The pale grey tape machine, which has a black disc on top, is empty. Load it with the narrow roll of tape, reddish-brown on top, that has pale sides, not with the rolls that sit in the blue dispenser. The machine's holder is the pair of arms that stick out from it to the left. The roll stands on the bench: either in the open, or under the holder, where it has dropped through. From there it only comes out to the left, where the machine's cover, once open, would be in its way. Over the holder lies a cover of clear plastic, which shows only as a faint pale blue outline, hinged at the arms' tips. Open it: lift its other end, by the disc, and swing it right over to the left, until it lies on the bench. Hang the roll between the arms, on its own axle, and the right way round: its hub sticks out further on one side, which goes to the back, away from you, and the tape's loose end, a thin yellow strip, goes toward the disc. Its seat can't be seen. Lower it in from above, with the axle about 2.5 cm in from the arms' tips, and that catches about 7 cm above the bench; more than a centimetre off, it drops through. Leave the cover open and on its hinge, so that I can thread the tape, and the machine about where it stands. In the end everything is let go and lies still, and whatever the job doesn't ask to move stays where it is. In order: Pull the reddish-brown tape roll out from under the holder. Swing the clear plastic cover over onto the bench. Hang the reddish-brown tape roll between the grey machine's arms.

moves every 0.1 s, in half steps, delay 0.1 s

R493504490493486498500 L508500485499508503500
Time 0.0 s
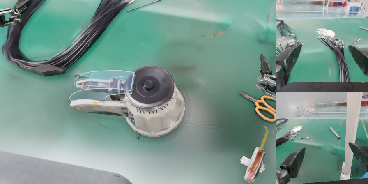C561 R552635339494527596600502506089e530643184 L401638404547530583587497451088e332643262

R485510478488472495500 L516500470497516505500
R494514473485468492494e590416472 L517498466495520506500e444432494
R496516472485468492494e593404475 L517498466495520506500e438420496
R493520471482468491493 L512502465496520508500
R493518471482468491500 L516504464495520506500
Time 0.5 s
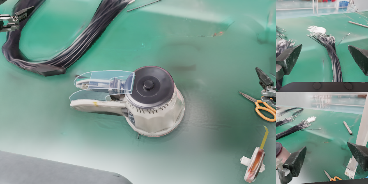C561 R546638333468539586594500535083e545629181 L406638395560535572577499436088e323632262

R492514473485468492495e572424509 L513502467497518505500e465438500
R494514475485468492500e571422514 L515500466497518505500e461430502
R491520471483468493495 L514506464494518508500
R492516473483468493500 L515502466495520506500
R493514477486468490495 L515500466495520506500
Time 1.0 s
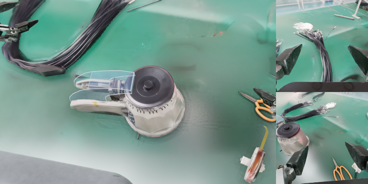C561 R541642325446552567578501562076e561613185 L411638386570540559564500423088e316619262

R497512482490466486500 L511502469495518506500e480450510
R494514481491466486500e548448540 L515502468495518506500e480446510
R495514483491468486500 L515504466496518508500
R494516479490468486495 L517502466497520505500
R494514481491466486495 L517500467497520505500
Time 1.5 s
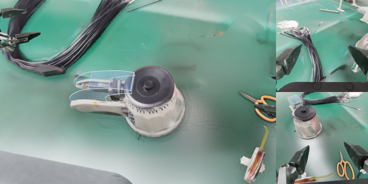C561 R538645319436564543555499583072e573601196 L415638376578545544549500413088e313609265

R495514483491466486494 L516504470495518506500
R492514481491468486500 L518502469495518506500e490456522
R492516481491468486495 L519504467498520507500e490456522
R492516481491466486500e527454552 L520504464500520506500
R495518483493466485495 L522504464500520506500
